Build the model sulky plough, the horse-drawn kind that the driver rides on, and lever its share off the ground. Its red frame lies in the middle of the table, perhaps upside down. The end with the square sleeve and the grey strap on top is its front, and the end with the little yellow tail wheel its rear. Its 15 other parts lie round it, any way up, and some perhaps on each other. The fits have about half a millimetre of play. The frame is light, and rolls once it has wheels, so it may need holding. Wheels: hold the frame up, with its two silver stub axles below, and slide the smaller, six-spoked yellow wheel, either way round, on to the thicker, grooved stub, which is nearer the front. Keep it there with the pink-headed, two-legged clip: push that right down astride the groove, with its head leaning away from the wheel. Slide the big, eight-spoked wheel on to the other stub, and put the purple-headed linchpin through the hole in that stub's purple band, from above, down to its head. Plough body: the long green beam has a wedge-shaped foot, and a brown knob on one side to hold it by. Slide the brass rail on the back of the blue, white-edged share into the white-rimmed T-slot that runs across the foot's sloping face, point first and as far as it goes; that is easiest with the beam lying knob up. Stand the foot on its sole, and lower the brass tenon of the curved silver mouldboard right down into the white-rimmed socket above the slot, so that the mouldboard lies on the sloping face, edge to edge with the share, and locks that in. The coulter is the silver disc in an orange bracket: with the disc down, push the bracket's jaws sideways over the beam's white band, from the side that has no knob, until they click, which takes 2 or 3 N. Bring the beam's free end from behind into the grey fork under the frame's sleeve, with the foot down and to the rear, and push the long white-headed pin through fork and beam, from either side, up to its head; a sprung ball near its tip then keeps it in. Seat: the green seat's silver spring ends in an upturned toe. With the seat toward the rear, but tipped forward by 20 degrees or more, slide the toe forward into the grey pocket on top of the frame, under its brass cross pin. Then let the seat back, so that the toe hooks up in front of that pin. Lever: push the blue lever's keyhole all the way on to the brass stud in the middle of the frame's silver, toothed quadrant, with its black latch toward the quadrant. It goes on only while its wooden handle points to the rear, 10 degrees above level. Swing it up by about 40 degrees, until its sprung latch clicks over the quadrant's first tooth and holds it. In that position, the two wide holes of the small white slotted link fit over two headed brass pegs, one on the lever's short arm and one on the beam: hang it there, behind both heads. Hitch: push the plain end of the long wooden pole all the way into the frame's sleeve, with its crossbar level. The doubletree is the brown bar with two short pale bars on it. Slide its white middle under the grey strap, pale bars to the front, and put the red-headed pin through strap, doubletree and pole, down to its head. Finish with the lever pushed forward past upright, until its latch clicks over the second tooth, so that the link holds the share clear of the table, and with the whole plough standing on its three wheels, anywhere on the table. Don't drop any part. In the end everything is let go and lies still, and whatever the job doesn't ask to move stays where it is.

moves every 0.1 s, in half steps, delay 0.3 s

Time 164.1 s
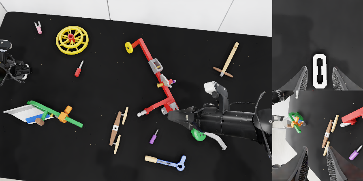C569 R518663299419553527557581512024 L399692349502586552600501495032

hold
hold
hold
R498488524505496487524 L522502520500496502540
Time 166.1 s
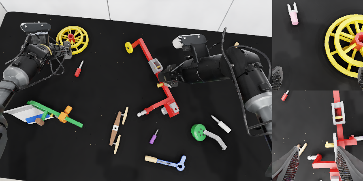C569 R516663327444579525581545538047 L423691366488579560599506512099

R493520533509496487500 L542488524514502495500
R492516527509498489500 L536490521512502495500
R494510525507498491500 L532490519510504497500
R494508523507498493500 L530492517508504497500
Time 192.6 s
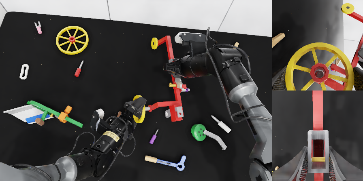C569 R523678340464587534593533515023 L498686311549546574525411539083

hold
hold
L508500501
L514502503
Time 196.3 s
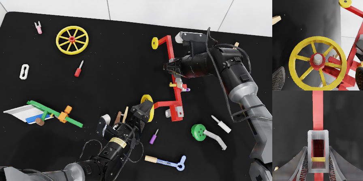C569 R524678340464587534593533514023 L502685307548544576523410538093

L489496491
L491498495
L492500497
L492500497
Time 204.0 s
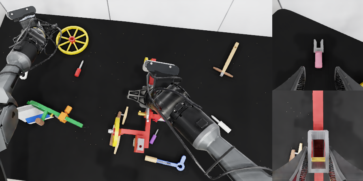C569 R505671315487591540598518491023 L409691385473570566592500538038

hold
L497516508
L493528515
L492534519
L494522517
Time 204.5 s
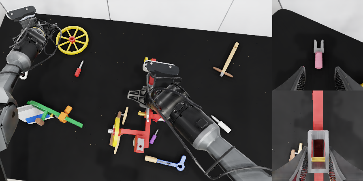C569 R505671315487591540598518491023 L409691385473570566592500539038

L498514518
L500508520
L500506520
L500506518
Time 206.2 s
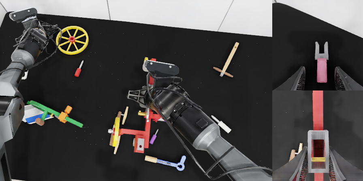C569 R505671315487591540598518491023 L406701391472571565592500539038

L500500500500502500463
L500500500500500500478
L500500498498500500490
L498500498498500500490
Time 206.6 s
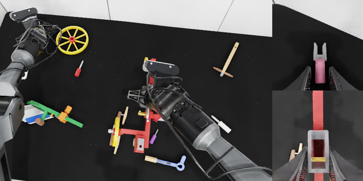C569 R505671315487591540598518491023 L406700391473570566592500539017

L498500498500500500490
hold
hold
hold
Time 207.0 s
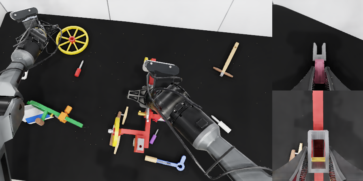C569 R505671315487591540598518491023 L407700391473570566593500538011

hold
L498482498
L498462498
L517454484497496492490
L536448473496490482490
L555454461497486472490
L570466449495486466490
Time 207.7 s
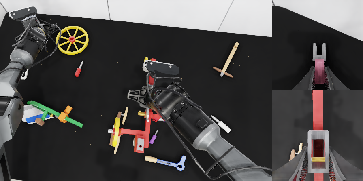C569 R505671315487591540598518491023 L406699391473570566593500538011

L564482454493488471490
L564488450491486471490
L563488446491486469490
L557488448491486471490
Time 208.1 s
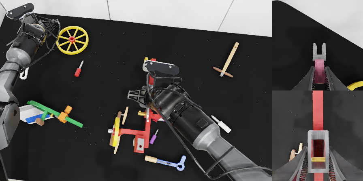C569 R505671315487591540598518491023 L413691386479574563589487545011

L561484446491486471490
L565484440489486469490
L559486442489488471490
L561486440489488471490
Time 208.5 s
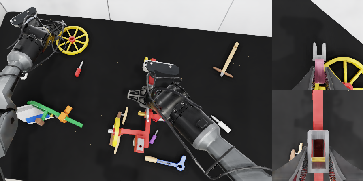C569 R505671315487591540598518491023 L421689379485579560583477551011

L562486436487488469490
L558488436487488471490
L560486434485488471490
L562486430485488471490
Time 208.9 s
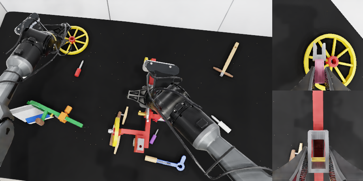C569 R505671315487591540598518491023 L431685369495583555573466559011

L560488430485488473490
L560486428483488471490
L559486426481488472490
L555486427481490474490
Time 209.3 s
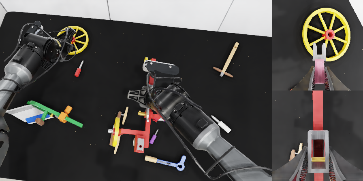C569 R505671315487591540598518491023 L440682359504587550562459566011

L555488423481490474490
L555488421481490472490
L555488421479490474490
L555486419479490474490
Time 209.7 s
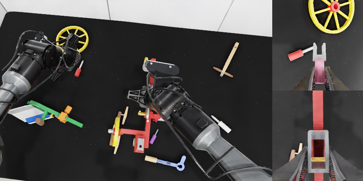C569 R505671315487591540598518491023 L448679349513589544551456574011

L552484417477490474490
L550486417477492474490
L548486415477492474490
L548486413475492474490
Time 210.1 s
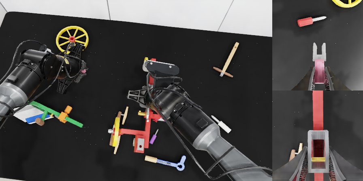C569 R505671315487591540598518491023 L455677338522590538541456580011

L548484413476492476490
L546484411474494476490
L544484410474494476490
L542484410474494476490
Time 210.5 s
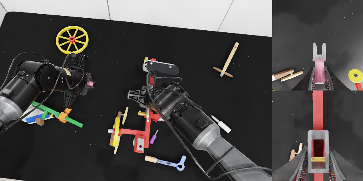C569 R505671315487591540598518491023 L463673324534589529528460587011

L540484408472494477490
L537482406472494477490
L536482410472496479490
L526488435481498486490
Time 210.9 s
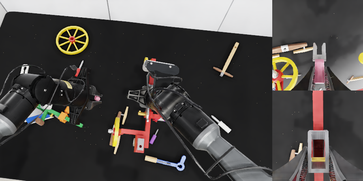C569 R505671315487591540598518491023 L469671313543588522520467592011

L523492444481500488490
L519492446483500488490
L519492446483500488490
L517492450485500489490
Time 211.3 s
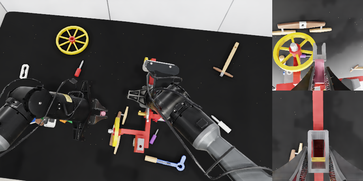C569 R505671315487591540598518491023 L474667300552584514513476596011

L516494456485500491490
L513496467487502495490
L514504477492502497490
L514510483494504497490
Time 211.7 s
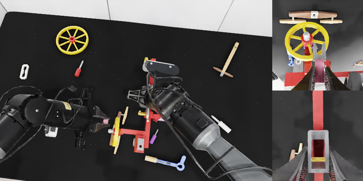C569 R505671315487591540598518491023 L476666295557582510509481598011

L513512487494502499490
L513512489
L509514493
L508516495
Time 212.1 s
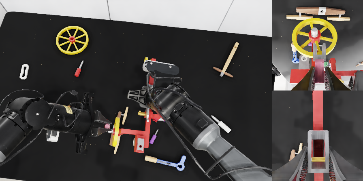C569 R505671315487591540598518491023 L477666292558581507509485598011

L508514497
L508510497
L508508495
L508506495
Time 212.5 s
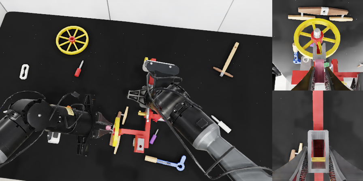C569 R505671315487591540598518491023 L477668291558581507509486599011

L508506495
L506504497
L504504498
hold
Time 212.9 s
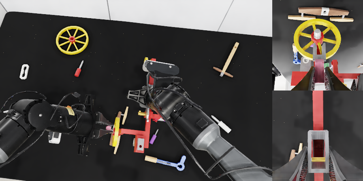C569 R505671315487591540598518491023 L478668291558581506509486599011

hold
hold
hold
L500502500
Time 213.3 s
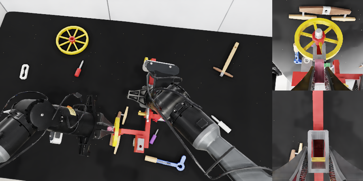C569 R505671315487591540598518491023 L478669291558581505510487599011

L500506500500502498490
L500508500
L500510500
L498508502
L498508504500498498490
L498508504
L500508504
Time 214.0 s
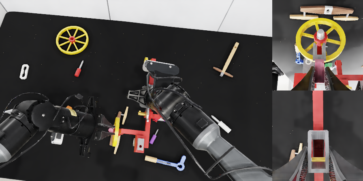C569 R505671315487591540598518491023 L479670290559581504511487599011

L498506504
L498504504
L498502502
hold
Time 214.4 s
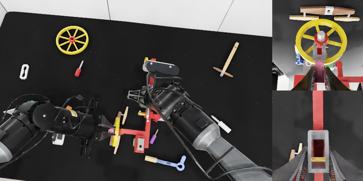C569 R505671315487591540598518491023 L479671290560580504511487599011

L496502502
L496502502
hold
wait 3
L498502502
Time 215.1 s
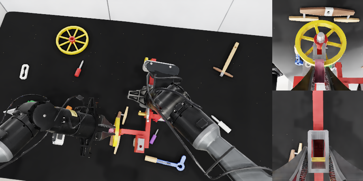C569 R505671315487591540598518491023 L479672290560580504511487599011

L498504504502498502490
L498504504
hold
hold
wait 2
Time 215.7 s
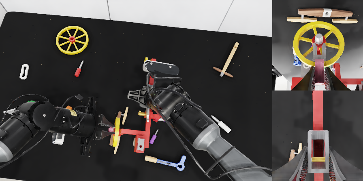C569 R505671315487591540598518491023 L479672291559580505510486599011

L498504498
L500506498498500502490
L500504498
hold
hold
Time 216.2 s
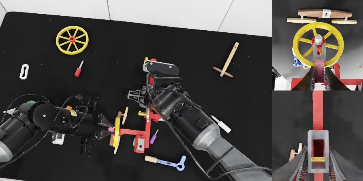C569 R505671315487591540598518491023 L478672291559580506509486599011

hold
L502500498
L502502498
L500506498
L500506500
L500508500
L500508500
L500510500
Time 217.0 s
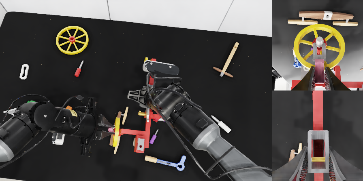C569 R505671315487591540598518491023 L478673291558581505509487599011

L498512500
L498510500
L498510500
L498510500
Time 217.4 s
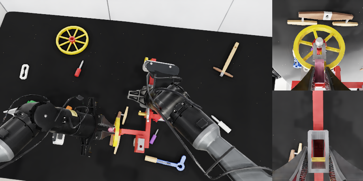C569 R505671315487591540598518491023 L478674291559581505509487599011

L500506500
hold
hold
hold
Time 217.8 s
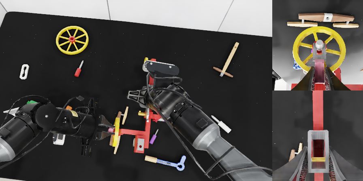C569 R505671315487591540598518491023 L478675291558581505509487599011

hold
L500504500
L498508500
L496512502
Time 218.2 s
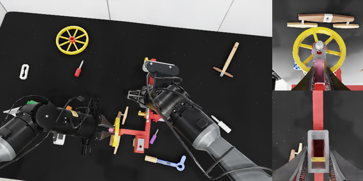C569 R505671315487591540598518491023 L478675291558581505510487599011

L496514502
L496510500
L498504500
hold
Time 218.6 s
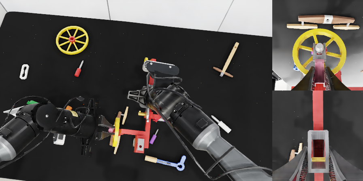C569 R505671315487591540598518491023 L478676291559581505510487599011

hold
L500502500500500500514
L500502500500502500510
L500502500500500500507
hold
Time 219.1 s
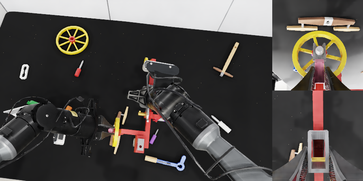C569 R505671315487591540598518491023 L478677291559581505510487599011

hold
hold
hold
hold
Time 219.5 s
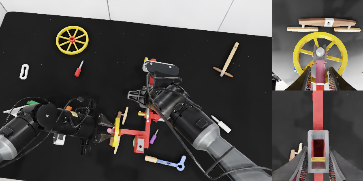C569 R505671315487591540598518491023 L478678291559581505510487599021

L494490501
L488482499
L476466498
L468452497
L475460494
L486474495
L494486497
L496490498
